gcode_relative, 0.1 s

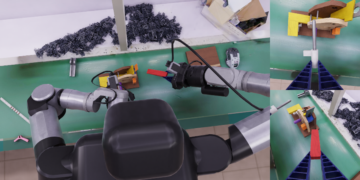R 334 -184 178, 32 62 -71, 89 -46 0, 24. L 252 32 160, 32 -2 -95, 17 -98 7, 16. Camera 82 -11 1159, 20 -2 -98, -11 -99 0

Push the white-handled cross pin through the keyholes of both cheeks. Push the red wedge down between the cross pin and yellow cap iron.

T1 G91 G1 X0.0 Y0.0 Z0.0 A0.0 B0.0 C0.0 S0.0
T2 G91 G1 X0.7 Y-9.7 Z-6.8 A0.7 B0.5 C-1.6 S0.0
